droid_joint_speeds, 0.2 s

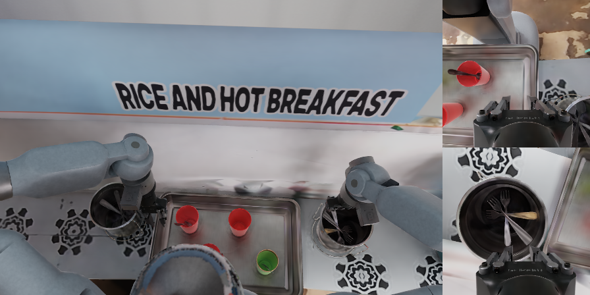R joints -102 -26 43 117 -50 46 -26, 375 -359 154, 13 4 -99, -21 98 1, 30. L joints 117 42 -71 -121 -14 -34 62, 287 164 212, -23 -10 -97, 1 99 -10, 30. Camera -30 -46 1232, 49 3 -87, 4 -100 -1

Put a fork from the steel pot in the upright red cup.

[0.00, 0.00, -0.18, -0.06, -2.22, -0.47, 2.02, 0.72, -0.20, -0.87, 0.09, -0.26, 1.18, -0.66, 0.14, 0.70]
